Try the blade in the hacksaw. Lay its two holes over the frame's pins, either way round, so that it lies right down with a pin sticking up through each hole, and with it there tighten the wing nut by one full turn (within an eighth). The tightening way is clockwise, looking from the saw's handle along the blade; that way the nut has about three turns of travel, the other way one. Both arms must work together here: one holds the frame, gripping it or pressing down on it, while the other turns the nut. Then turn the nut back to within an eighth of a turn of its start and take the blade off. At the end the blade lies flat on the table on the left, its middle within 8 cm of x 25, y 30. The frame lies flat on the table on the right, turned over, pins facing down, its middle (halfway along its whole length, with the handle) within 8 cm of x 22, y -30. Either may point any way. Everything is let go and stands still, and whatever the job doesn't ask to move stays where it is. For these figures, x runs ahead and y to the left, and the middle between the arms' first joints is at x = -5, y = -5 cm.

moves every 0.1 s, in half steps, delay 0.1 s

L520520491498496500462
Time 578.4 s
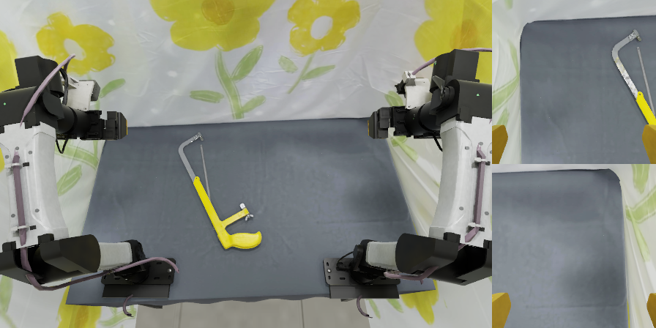C560 R587643356501588547600498500094 L410642358500587549600500500094

L541540484496490498462
L553548475498486498482
L550540471502480500500
L548540469502474500500
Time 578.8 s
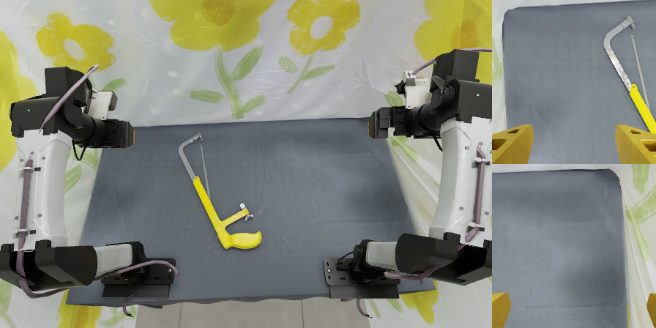C560 R587643356501588547600498500094 L418650356501589545600499499056

L545542473500472500500
L543544476500470500500
L543544476502470500500
L541542476504470500500
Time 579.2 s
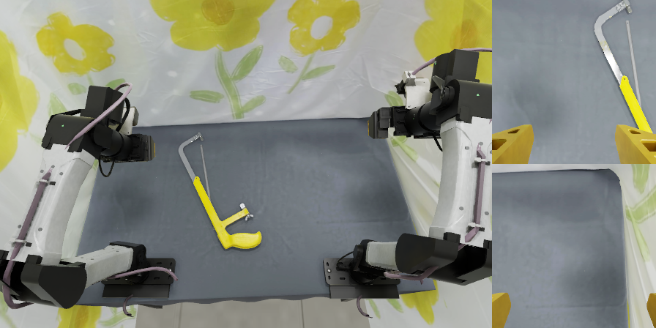C560 R587643356501588547600498500094 L428660351498591541600500505056

L541542478504470500500
L541542480504470498500
L541542480504470498500
L543544479504470498500
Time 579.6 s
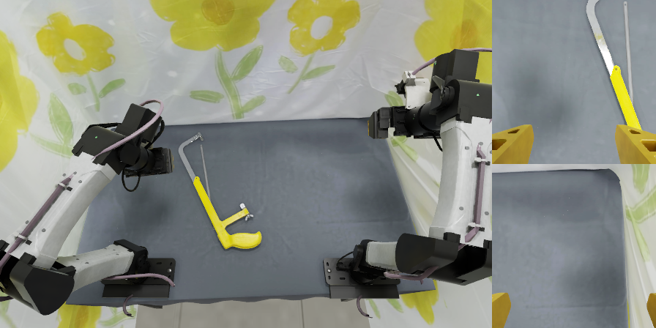C560 R587643356501588547600498500094 L437669346494592538599501513056

L545548481504470498500
L545550483502470500500
L545552483500470500500
L547552483502470498500
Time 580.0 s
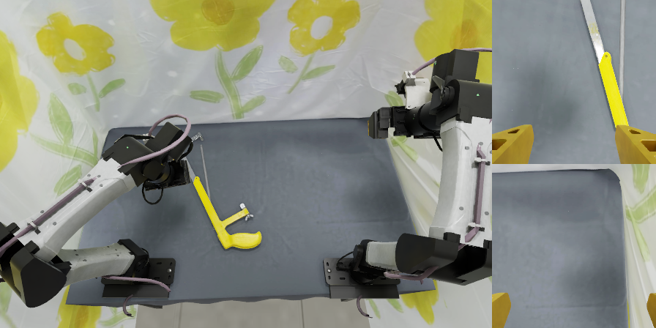C560 R587643356501588547600498500094 L446678342491593536598501521056

L547550483502470498500
L547552483502472498500
L549552483502472498500
L545548483502474500500
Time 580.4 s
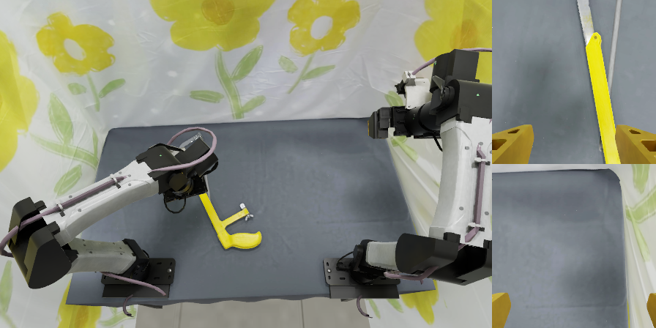C560 R587643356501588547600498500094 L456688338488594532595502530056

L529532490504478500500
L524526493504480500500
L522524495504484498500
L524526495504486500500
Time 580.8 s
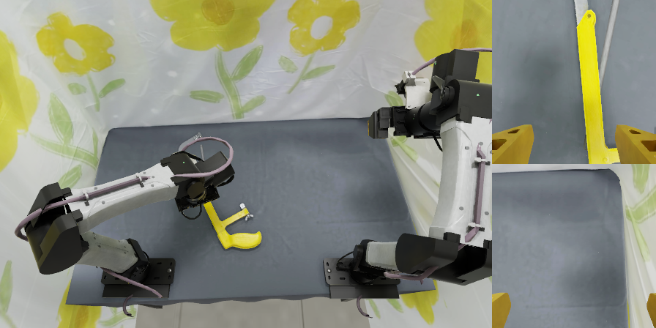C560 R587643356501588547600498500094 L462694335486594530592502538056

L520522495502488500500
L516518495502490500500
L514514497504492500500
L514512495504494500500
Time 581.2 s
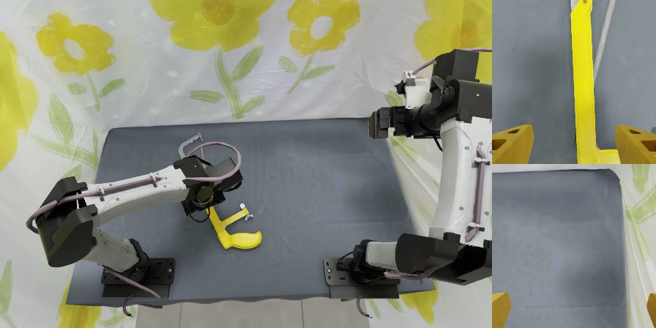C560 R587643356501588547600498500094 L465698334485594529591502542056

L512512495502494500500
L512512497502494502500
L512512497502494502500
L510508499
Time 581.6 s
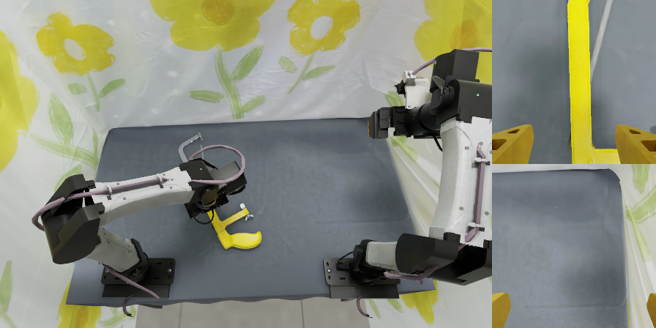C560 R587643356501588547600498500094 L467700333484595528590503544056

L508500502
L506498504
L506498504
L506498504
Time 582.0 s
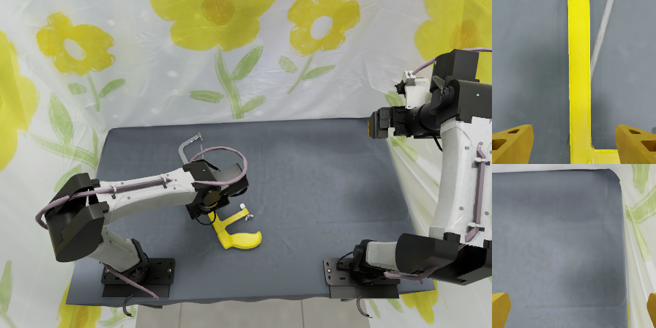C560 R587643356501588547600498500094 L467701333483595528589503545056

L504498504
L504498504
L502496504
L502496504
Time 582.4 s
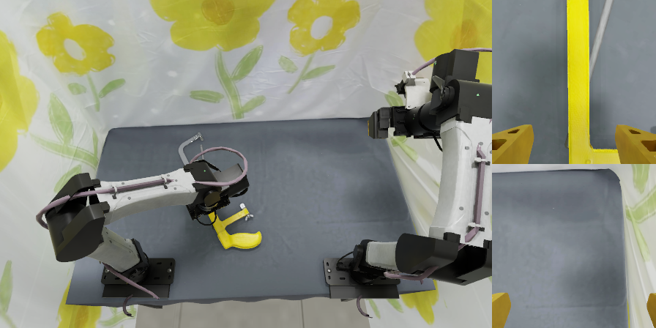C560 R587643356501588547600498500094 L467701332483594528589502545056

L502496504
L502498504
L502496502
L502496502
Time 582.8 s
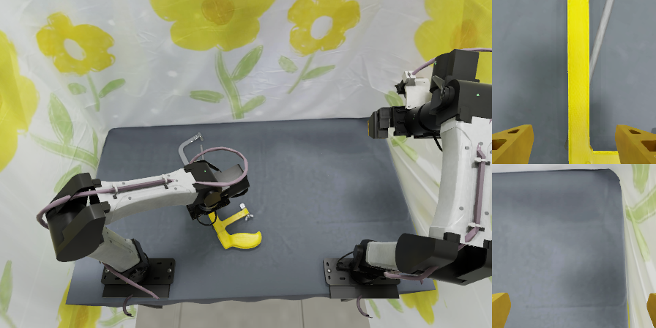C560 R587643356501588547600498500094 L467701333483594529589502545056

L504498502
L504498502
L502498502
L502498502
hold
L499526512
L497548520
L483562517
L466554502493500510500
L466546500493502510500
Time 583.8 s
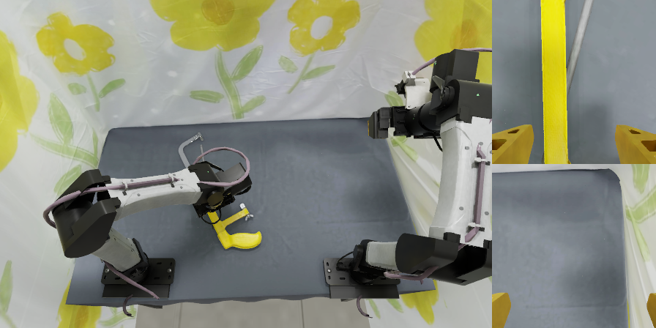C560 R587643356501588547600498500094 L471706337487594532589497546056

L472542502494502508500
L470546502492502508500
L470538496492502508500
L470534494492502508500
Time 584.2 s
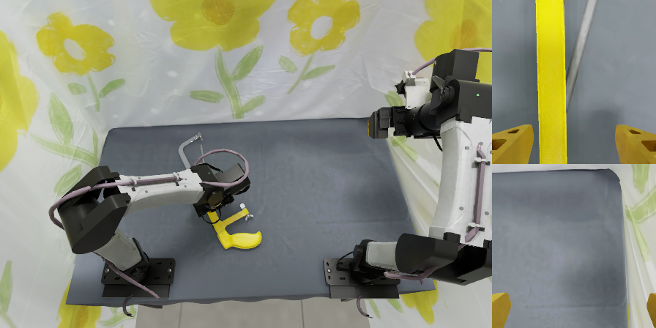C560 R587643356501588547600498500094 L470710339487594532589497546056

L474532494492502508500
L472534494492500508500
L472534494492500508500
L472532494492500506500
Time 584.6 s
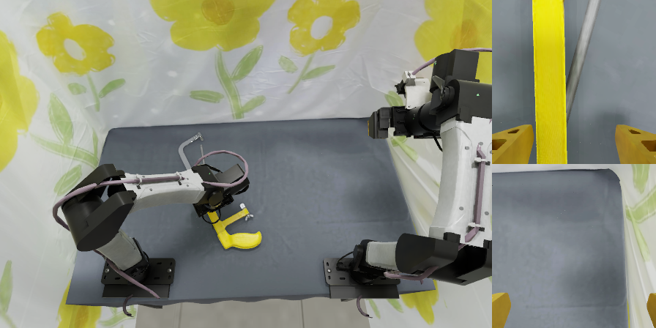C560 R587643356501588547600498500094 L469713340486594532589498546056

L471532492494502506500
L473526490492502506500
L473524488492502508500
L475520489492500506500
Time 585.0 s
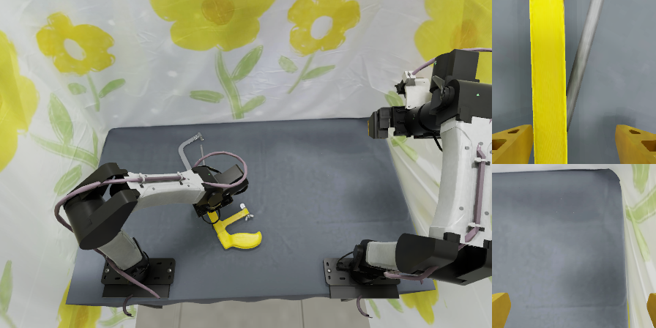C560 R587643356501588547600498500094 L469715340486594532589498545056

L475518489492500506500
L475516489494500506500
L477516487494500506500
L483514489494500504500
